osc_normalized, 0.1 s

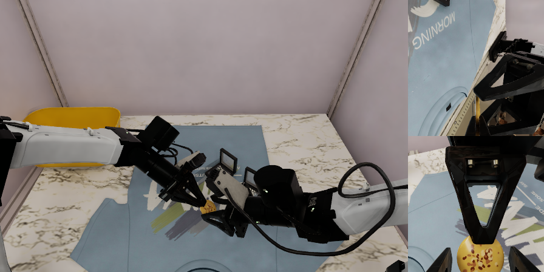R 188 -22 131, 36 82 -44, 91 -41 0, 54. L 204 4 135, -35 -78 -51, -19 -47 86, 3. Camera -156 3 642, 77 -1 -64, -1 -100 1

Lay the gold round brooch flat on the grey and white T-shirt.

[-0.026, -0.065, 0.039, -0.004, 0.003, -0.001, -0.19, 0.000, 0.000, 0.000, 0.000, 0.000, 0.000, 1.00]
